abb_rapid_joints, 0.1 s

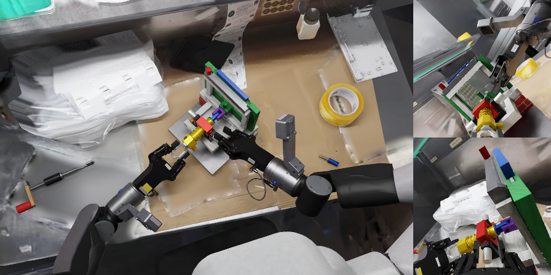R joints 41 64 -99 -121 79 -38 -23, 392 -85 133, 83 51 -22, 33 -77 -54, 29. L joints -16 40 56 -75 13 -51 7, 398 30 104, 41 -91 11, -62 -37 -69, 32. Camera 108 61 1099, 29 -10 -95, -34 -94 0
T_ROB_R: MoveAbsJ [40.9,64.4,-99.5,-120.8,79.4,-38.5,-22.7], vmax, fine, tool0;
T_ROB_R: g_MoveTo 28.6;
T_ROB_L: MoveAbsJ [-16.1,40.2,56.2,-74.9,13.3,-51.0,7.2], vmax, fine, tool0;
T_ROB_L: g_MoveTo 31.9;

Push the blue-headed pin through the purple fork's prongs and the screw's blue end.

T_ROB_R: g_MoveTo 28.5;
T_ROB_L: MoveAbsJ [-16.0,41.1,56.2,-76.6,12.9,-49.6,6.6], vmax, fine, tool0;
T_ROB_L: g_MoveTo 0.0;
